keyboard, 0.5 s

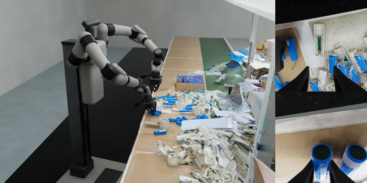R 108 806 1782, 35 93 -13, 34 1 94, 21. L 127 682 1911, 0 100 0, 34 0 94, 36. Camera 823, 0 34 94, 100 0 0

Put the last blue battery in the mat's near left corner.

R> f1 z12
